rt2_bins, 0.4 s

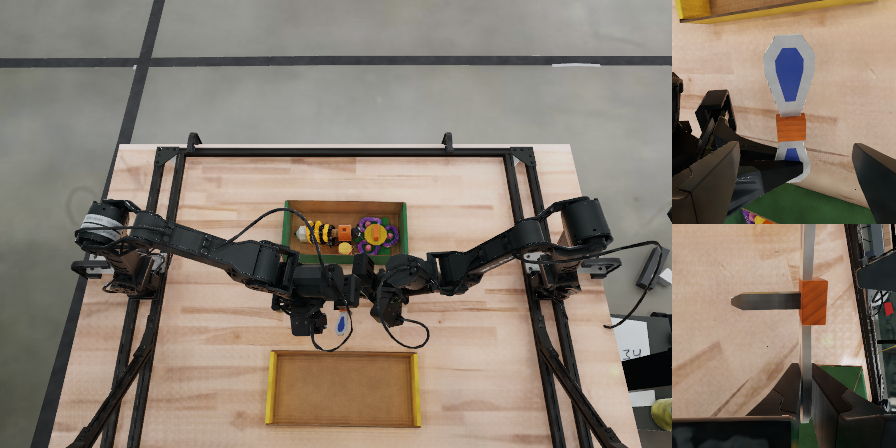R -26 -8 77, 1 86 -51, 26 49 83, 4. L -64 25 124, -1 -48 -88, 6 87 -48, 61. Camera -301 6 1047, 41 1 -91, 0 -100 -1

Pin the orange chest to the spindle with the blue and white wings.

0 128 128 128 128 128 128 255 128 123 122 131 130 132 122
